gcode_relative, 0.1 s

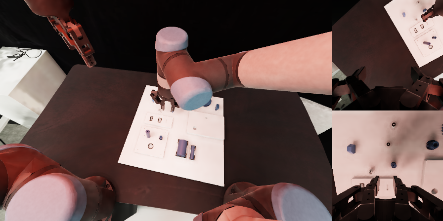R 333 16 70, -1 0 -100, -17 -99 0, 27. L 332 248 309, 2 1 -100, -67 -74 -2, 85. Camera 26 23 548, 52 0 -85, 3 -100 2

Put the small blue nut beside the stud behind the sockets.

T1 G91 G1 X0.3 Y-0.6 Z-0.5 A0.0 B0.0 C0.0 S27.2
